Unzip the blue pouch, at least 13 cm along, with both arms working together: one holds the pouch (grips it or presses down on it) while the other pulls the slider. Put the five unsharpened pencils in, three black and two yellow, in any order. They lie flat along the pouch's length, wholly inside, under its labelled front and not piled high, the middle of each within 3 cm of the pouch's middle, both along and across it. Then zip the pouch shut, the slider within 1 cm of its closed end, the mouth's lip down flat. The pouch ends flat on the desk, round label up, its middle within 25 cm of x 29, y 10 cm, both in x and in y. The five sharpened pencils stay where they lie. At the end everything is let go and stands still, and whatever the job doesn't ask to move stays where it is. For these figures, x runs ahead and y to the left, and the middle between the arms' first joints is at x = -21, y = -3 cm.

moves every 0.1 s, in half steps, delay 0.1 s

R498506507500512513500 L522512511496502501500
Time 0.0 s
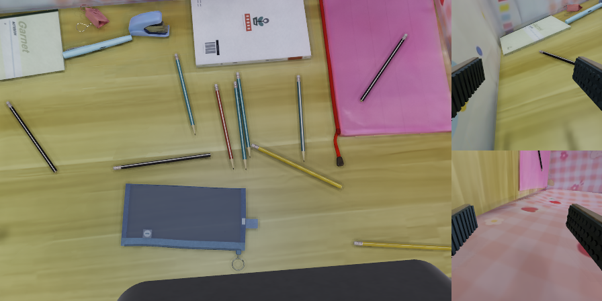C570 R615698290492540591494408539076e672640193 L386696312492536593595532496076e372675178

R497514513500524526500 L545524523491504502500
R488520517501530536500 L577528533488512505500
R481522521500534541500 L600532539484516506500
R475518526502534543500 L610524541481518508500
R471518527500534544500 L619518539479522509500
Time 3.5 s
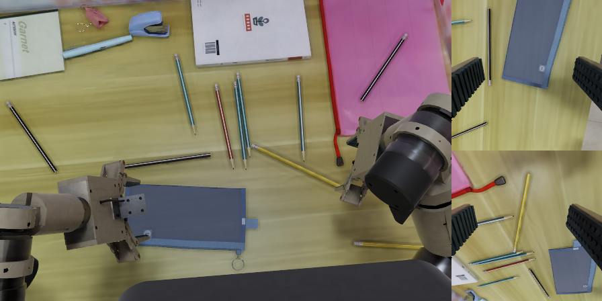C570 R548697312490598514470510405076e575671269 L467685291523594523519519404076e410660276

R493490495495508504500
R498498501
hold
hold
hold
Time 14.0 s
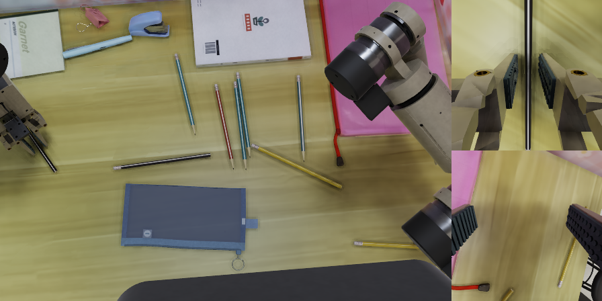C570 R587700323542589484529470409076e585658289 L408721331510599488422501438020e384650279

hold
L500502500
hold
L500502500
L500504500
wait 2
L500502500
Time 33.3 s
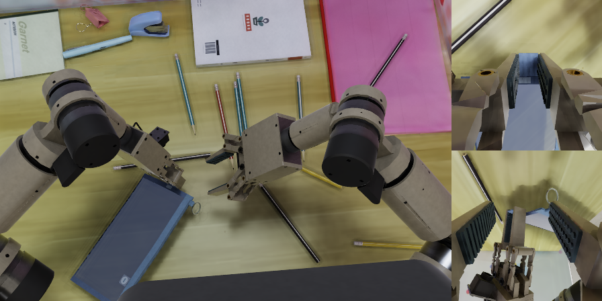C570 R492702309439579496507500400050e578671272 L476712311534594491581467451017e413665272

hold
hold
L481500505500484500490
L462498508500470497490
L451500507498464494490
Re529496525 L444500508498460494490
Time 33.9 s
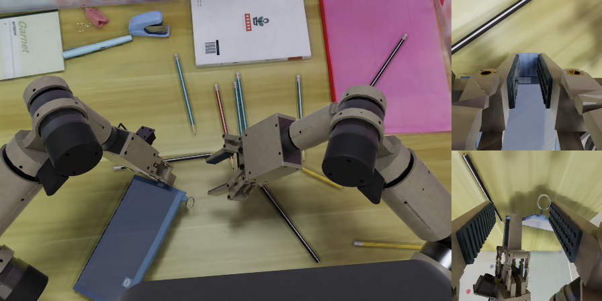C570 R492702309439579496507500400050e577671272 L471712312536593497587465465017e409668269

R476506499e520488527 L440500503499458496490
R459516500 L439502499499458496490
R445516494 L445504496498460494490
R441518495 L451506494498464494490
R441516495e484470518 L468510496499478498490
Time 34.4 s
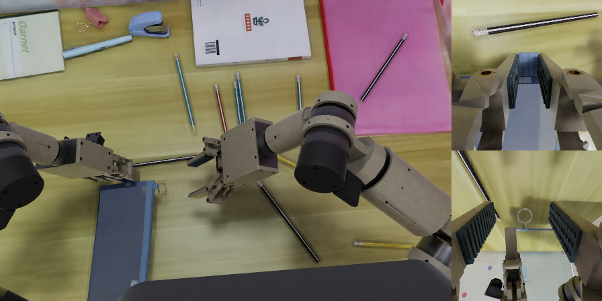C570 R484704309439579496507500400050e576668274 L456712313539592509592461498016e400677260

R441516495e488464526 L483512496500490500490
R459516500 L493512498
R470510501 L499514498
R484506500 L499508498
hold
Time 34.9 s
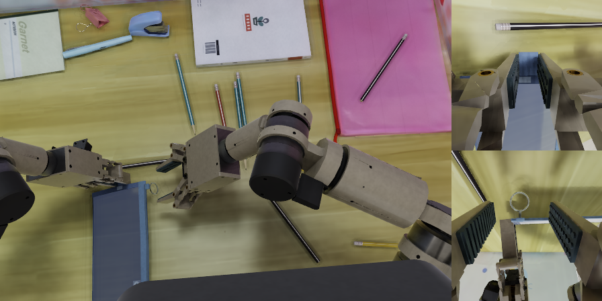C570 R470708307439579496508501400050e571660278 L451715312539591514591460508017e398680255

hold
hold
R494518505499502498486
R488534507499502498486
R487532506499502498491
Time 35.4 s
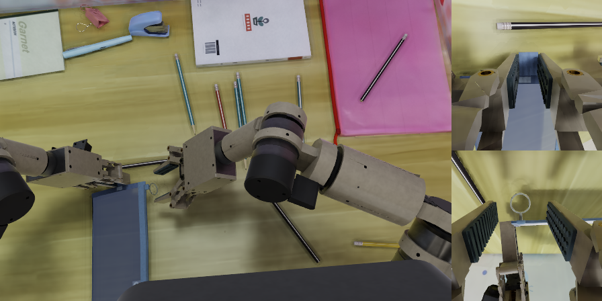C570 R468711308439579495507500400041e571659279 L451715312539591514591460508016e398681254

R486526502
R494514502502500499464
R501506504502500499464
R501502504500500500476
R503502503500502500479
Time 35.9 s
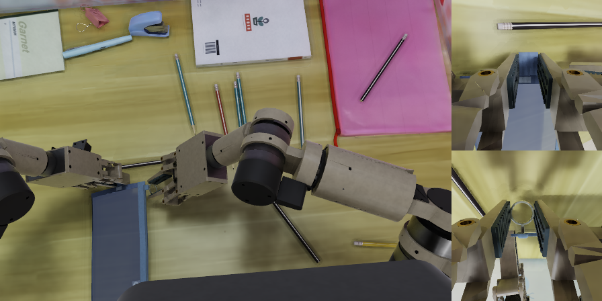C570 R466715308440580495508500400022e570655280 L451715312539591514591460508017e398681254

R503502503500502500479
R501502502498500501479
R502500496 L501500504
R504500492 L499500508
R502502483 L497500515
